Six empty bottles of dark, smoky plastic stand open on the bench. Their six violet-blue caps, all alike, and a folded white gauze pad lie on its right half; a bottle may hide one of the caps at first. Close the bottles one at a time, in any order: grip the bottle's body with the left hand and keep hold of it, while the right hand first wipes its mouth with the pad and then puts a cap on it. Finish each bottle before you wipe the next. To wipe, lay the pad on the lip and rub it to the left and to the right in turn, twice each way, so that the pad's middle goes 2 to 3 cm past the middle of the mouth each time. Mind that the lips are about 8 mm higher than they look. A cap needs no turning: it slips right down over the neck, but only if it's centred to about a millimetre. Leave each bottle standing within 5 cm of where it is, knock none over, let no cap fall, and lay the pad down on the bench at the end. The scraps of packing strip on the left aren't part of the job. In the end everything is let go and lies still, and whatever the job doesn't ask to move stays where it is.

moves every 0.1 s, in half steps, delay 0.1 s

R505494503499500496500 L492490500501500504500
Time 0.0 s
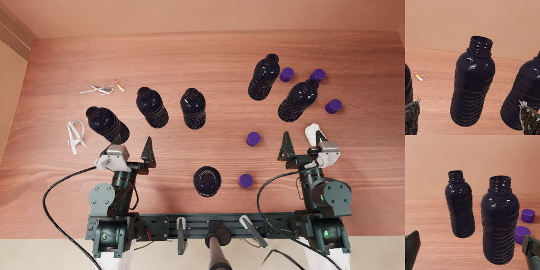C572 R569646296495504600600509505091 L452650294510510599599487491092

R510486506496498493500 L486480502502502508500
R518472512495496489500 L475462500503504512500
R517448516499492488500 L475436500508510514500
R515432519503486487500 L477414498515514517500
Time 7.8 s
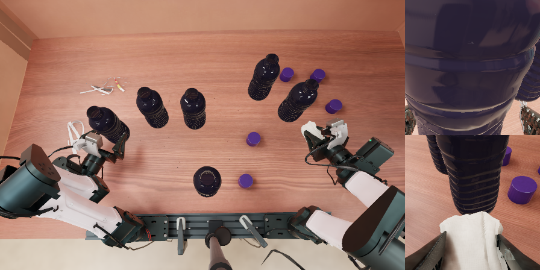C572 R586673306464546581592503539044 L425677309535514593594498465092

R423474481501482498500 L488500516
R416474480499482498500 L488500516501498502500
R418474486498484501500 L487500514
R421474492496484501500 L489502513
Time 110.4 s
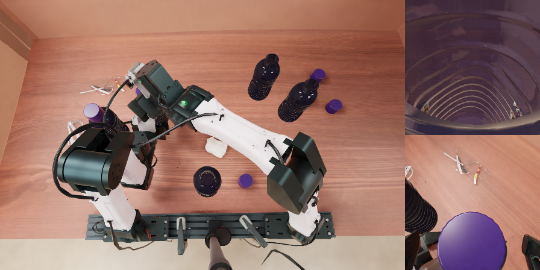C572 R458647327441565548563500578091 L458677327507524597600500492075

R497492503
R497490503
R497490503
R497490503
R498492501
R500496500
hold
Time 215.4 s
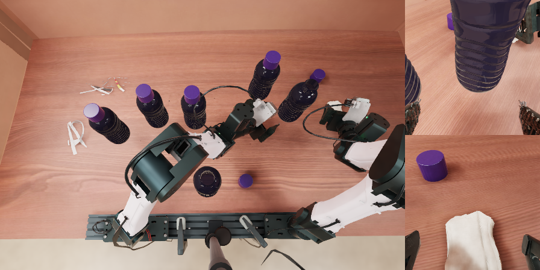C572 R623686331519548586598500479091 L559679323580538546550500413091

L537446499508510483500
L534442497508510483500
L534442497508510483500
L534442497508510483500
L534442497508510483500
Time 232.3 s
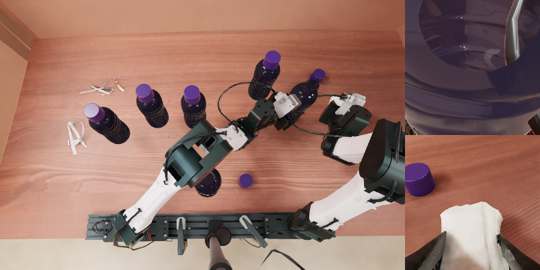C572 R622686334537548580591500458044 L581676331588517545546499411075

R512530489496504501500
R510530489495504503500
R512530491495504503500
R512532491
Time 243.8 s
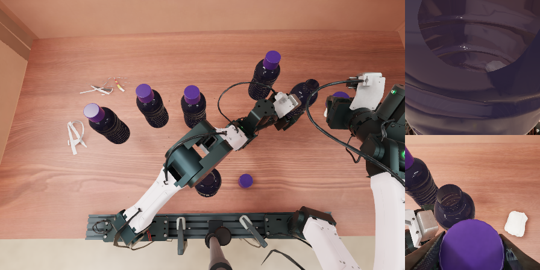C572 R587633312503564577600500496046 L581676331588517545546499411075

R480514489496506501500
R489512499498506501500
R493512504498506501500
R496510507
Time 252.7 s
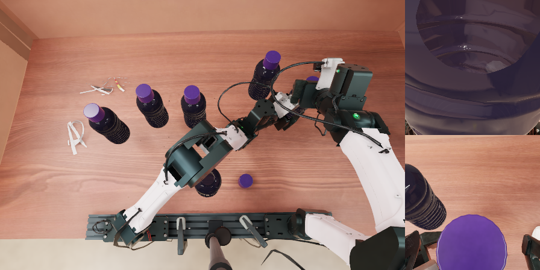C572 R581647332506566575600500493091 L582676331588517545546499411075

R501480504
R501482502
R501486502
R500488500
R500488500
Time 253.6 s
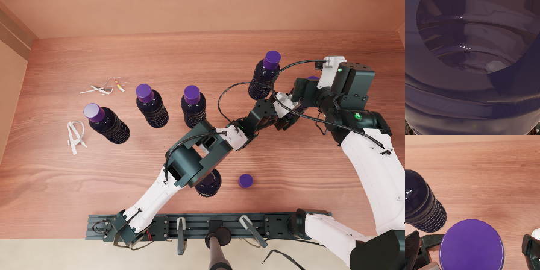C572 R581645333506565576600500492091 L582676331588517545546499411075

hold
hold
R497486480 L500498500500500500517
R497472457 L500496500500500500517
R495460435 L498478501503500497510
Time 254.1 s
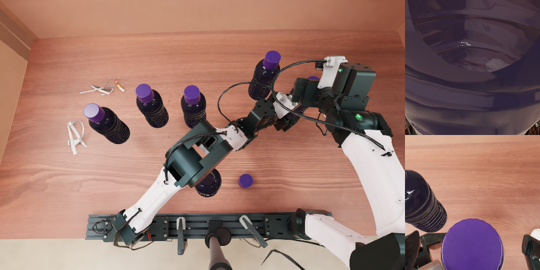C572 R580642330506564576600500492091 L581680331587520545546498411091

R494458429 L497448505506500492500
R495464427 L495436503508500492500
R496484453 L499432502508500490500
R500482461 L497418503510500489500
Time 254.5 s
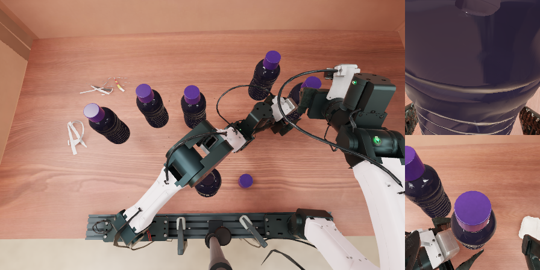C572 R580634319506563577600500493091 L580683329587523544546498411091

R501486454 L491408506512500489500
R516490457498504501500 L482400503512502489500
R530490472504506501500 L480384503513502488500
R542512485502510501500 L478374502513502488500
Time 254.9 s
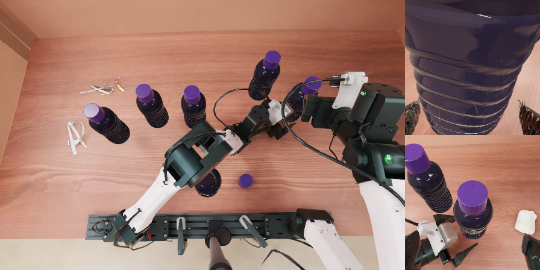C572 R581629312508561579600499490091 L575687327585528543546496411091

R546534492498510501500 L477374498513502488500
R547552496497508503500 L471378493514504490500
R550568495495508503500 L468382490513504493500
R553572497495510503500 L462376489513504495500
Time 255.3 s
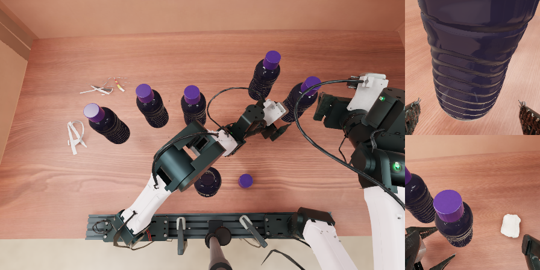C572 R590629312515556581598499482091 L569683324584533543547495412091

R555574496495510503500 L460368490513506495500
R555578498493510504500 L458352497514512496500
R554586500491510506500 L455344501512518499500
R532578498487504507500 L475356507517518494500
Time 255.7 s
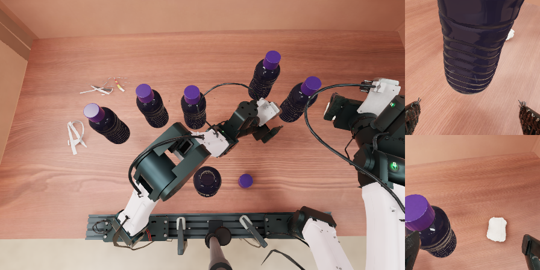C572 R600634314523552582597498474091 L559677321582543538545493411091

R531582498487506507500 L478354504518520491500
R536582503493506506500 L476364494515524496500
R541596506491510506500 L464352489515526496500
R524590498486506510500 L484346500524520488500
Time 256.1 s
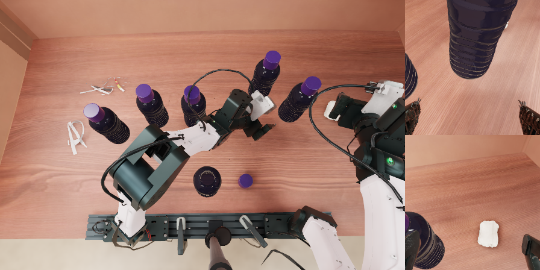C572 R607639316528550582595498469091 L551672319580553529539490409091

R508572492486502510500 L504356507528516480500
R515568496489504507500 L497362497525516485500
R518570499491506506500 L488372495520516489500
R518584499488506509500 L475350490524514488500
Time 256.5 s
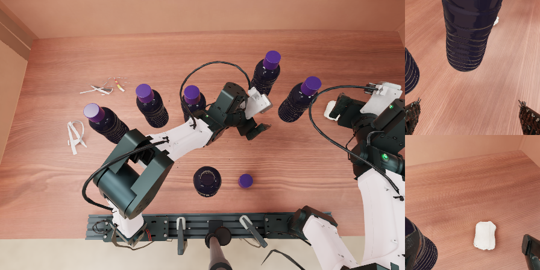C572 R609643318529549582595498468091 L547667316580555523534490407091

R513576493488506509500 L487354499528512482500
R514574492488506509500 L478356487527512483500
R517578495490508509500 L464370474522514488500
R515576494490508509500 L467384476520512489500
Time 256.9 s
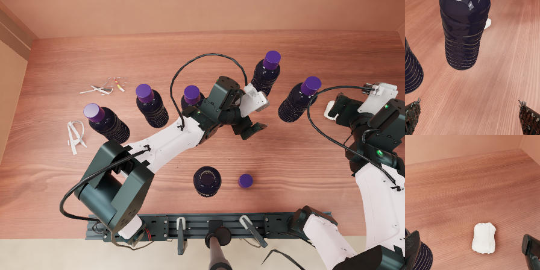C572 R611646320530548583594498467091 L542657313580556521531491405091

R514582490486508510500 L462386473522512488500
R514578490488510509500 L453396463518512491500
R517580494490510509500 L443396455517514494500
R513576488488510509500 L459398469522512488500
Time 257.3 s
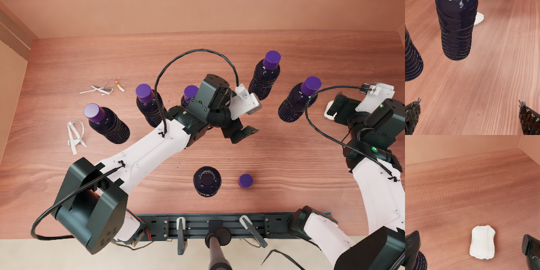C572 R613651323532547582594498465091 L533651307579559518529491405091

R511578487488508509500 L457402470524514488500
R512574489490508509500 L445414463518514491500
R512582489488508509500 L434414459517514494500
R511578485487508512500 L453412471522512488500
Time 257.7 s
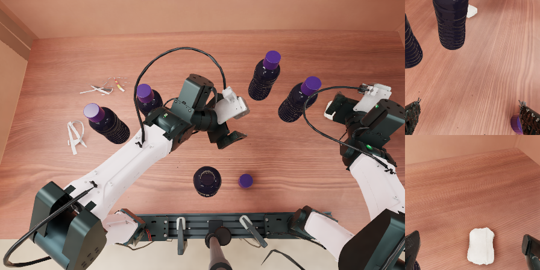C572 R614654324533546582593498464091 L525646302578560516527490404091

R511578485488508509500 L452418473524514488500
R512578489490510509500 L441434470520514491500
R513586488488510509500 L427438467520514491500
R510582483486508510500 L450434476524514488500
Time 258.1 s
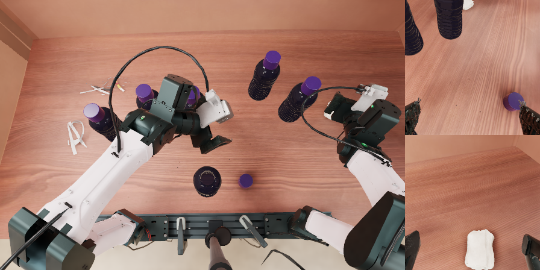C572 R617659327535546582592498461091 L512643297577562513525489404091

R510584483488508509500 L450440476526516487500
R510588489492510508500 L443450471522516488500
R512598489490510509500 L432456470522516488500
R513614488488510509500 L436458469526518487500
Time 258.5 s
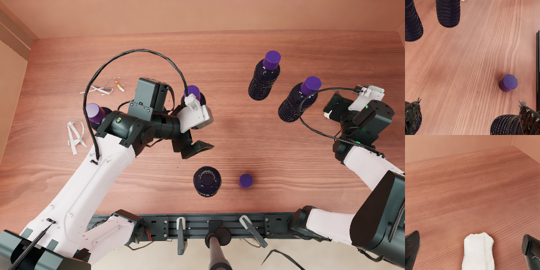C572 R619663329537543582591498459091 L503643294577563511524488404091

R515620494488510509500 L438464467529520486500
R509612487486508510500 L458464474532518488500
R504602484484508510500 L461470471534518487500
R506582490490506509500 L457480464530518488500
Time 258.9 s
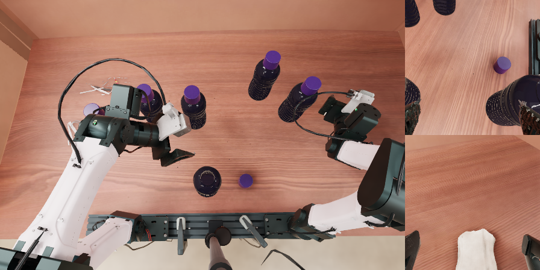C572 R622675332540544581590498456091 L491645288578562508520487403091

R503570487490504509500 L468478473530516488500
R501562489490502509500 L476486471534516489500
R503550495493502506500 L477496460532516489500
R505548495493502506500 L479496460529514491500
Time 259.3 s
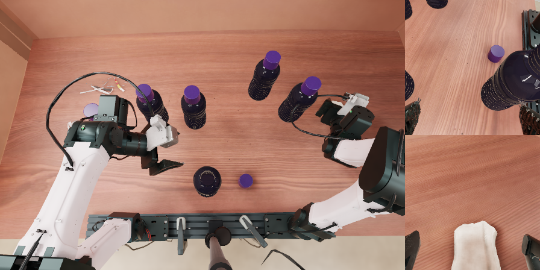C572 R622681332540545580590498456091 L484648282579561505516487402091

R502540493493502506500 L487502460530516490500
R502530491495502505500 L495510456530516490500
R502526491495502505500 L497520447530514490500
R501528489495502505500 L499508465529512491500
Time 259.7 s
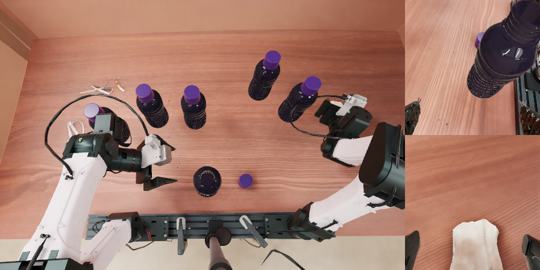C572 R622683333540546579590498456091 L481656271580559501510487401091

R501528489493502506500 L508508475528514489500
R501524489495502505500 L514510484528514487500
R500514492 L517512485525514485500
R498512494 L516506492525512485500
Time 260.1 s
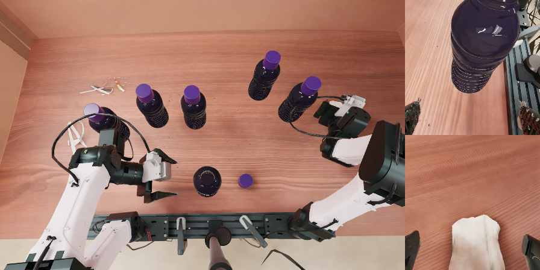C572 R622685332540548578590499455091 L481663265582557497504488401091

R498508494 L514498498523510486500
R498506494 L517494508521510486500
R501504496 L521492515521510484500
R501504496 L523490517519510485500
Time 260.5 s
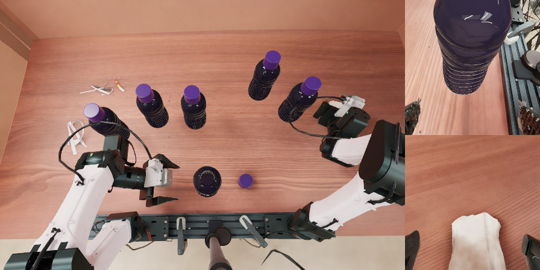C572 R622686332539548578589500455091 L483666263584554494499491400091

R501504496 L522488515519510485500
R499504496 L521486517519510485500
R499504496 L521488517517508485500
R499504496 L521488517517508485500
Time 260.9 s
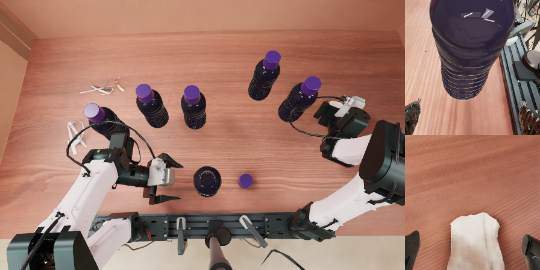C572 R622686332540548578589500455091 L485668264585552491496491401091

R499504496 L518482514517506487500
R499504496 L514480513515504488500
R499504496 L510478514518504489500
R499504496 L510478514518504489500
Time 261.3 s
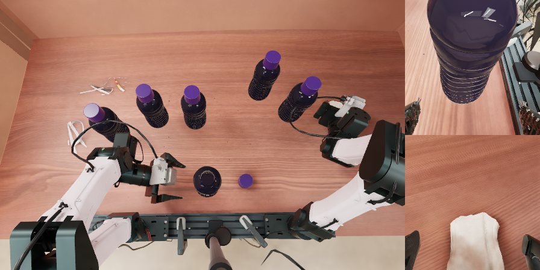C572 R622686332540548578589500455091 L486669264586550489493491401091

R498502499 L508478516518502491500
R498502499 L508478516518502491500
L508478514517502494500
L505482513513502495500
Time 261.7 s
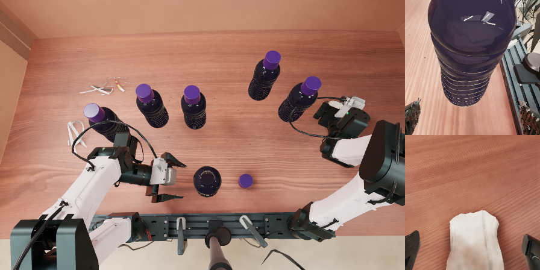C572 R622686331540549578589500455091 L486668264587548490492493401091

L503486512510500497500
L501492510506500498500
L500494508
L500496506
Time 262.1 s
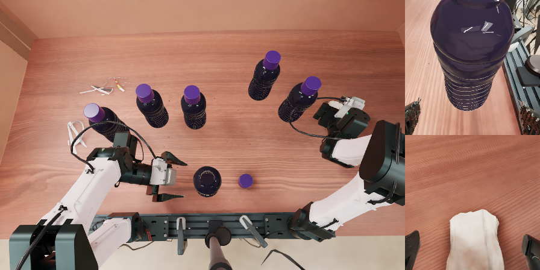C572 R622686331540549578589500455091 L487666265588546492492498400091

L499498504
hold
hold
hold
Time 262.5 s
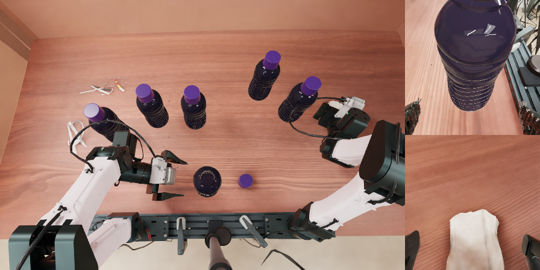C572 R622686331540549578589500455091 L487666266588547492492499400091

hold
R503508505500502500495 L506506500499504498500
R506518509500504500495 L515512500499508496500
R510524514500504500492 L520516499496510493500
R513520519504504499492 L522516496494510491500
R515506525505504497492 L522514496493510489500
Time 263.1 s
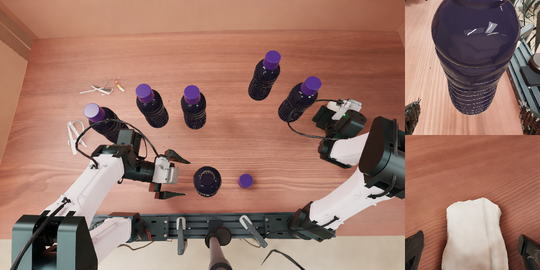C572 R622692330539551576589500454082 L489668266588545489487501401091

R515496527507502496492 L522514496493510489500
R512490524507502496492 L522514496493510489500
R509490520506502498492 L520512497494510491500
R509490518504502499492 L520510497494510491500
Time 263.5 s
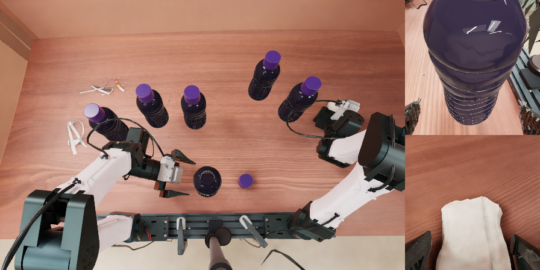C572 R623694332540550576589499454068 L493670266590541482480500402091

R506488517504500499492 L520510497496508491500
R506488517504500499492 L520510497496508491500
R506488517504500499492 L519510493494508491500
R506490515504500499492 L517510494492508492500
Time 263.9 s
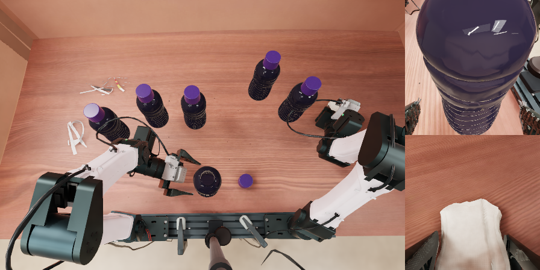C572 R624693333541550577589499453055 L496672266590537477475501403091

R503494510502500499492 L517508494492508492500
R501498504502500499492 L517508495494508491500
R499498502500500500492 L517508494496508493500
R499500502500500500492 L515508494494508493500
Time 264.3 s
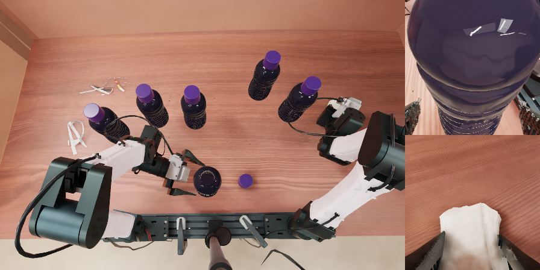C572 R624693334541549577588499453045 L499673266590533472470500404091

R501496502502500499492 L514508492494506493500
R501474502502500499495 L514510492494506493500
R498452501500500500495 L514508490492506494500
R492422494502496499506 L510508491493506496500
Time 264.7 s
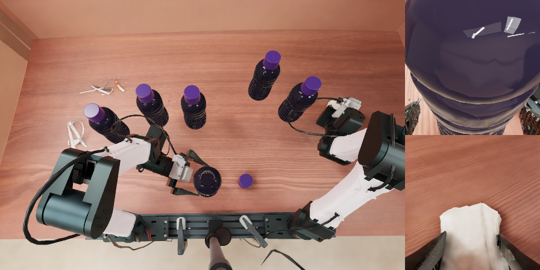C572 R624693333540553575588500453044 L501674265590530468467500406091

R490394492507494496500 L511506493495504495500
R487400491507492496500 L507506494495504497500
R474418472501486498500 L506508492493504498500
R460434457498480501500 L506508492493504498500
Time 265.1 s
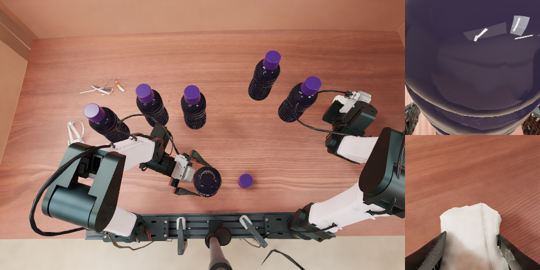C572 R622679332539552576589500455044 L503674265590528466464502407091

R462446456498480501500 L506508490493502498500
R456450451498478499500 L506506490493502498500
R452460442494476500500 L506508490491502498500
R455464446496476499500 L505508488489502499500
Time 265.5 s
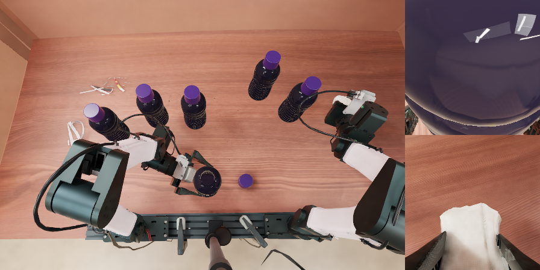C572 R616671326531555578593501462044 L504674265590527465463502407091

R453460448499474498500 L506508490489502499500
R446466442498472499500 L506508492491504498500
R449474445498474499500 L505508495494502500500
R444470451499472498500 L503506495
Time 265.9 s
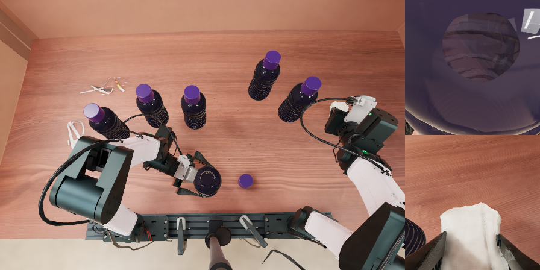C572 R608663317521557580597501474044 L505674264589525463461501408091

R436476446498470499500 L500506492494500500500
R439478450499472498500 L498504492492500500500
R436474455503470497500 L498506492492500502500
R429478457501468498500 L498506492492500502500
